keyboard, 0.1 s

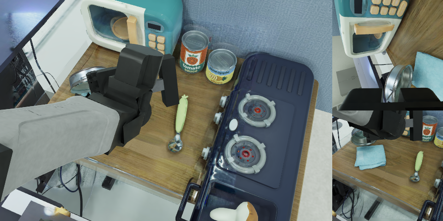R -153 475 378, -32 48 81, 11 87 -48, 1. Camera 603, 0 85 53, 100 0 0

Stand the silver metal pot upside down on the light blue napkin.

> d2 f6 s7 k2 l2 x1
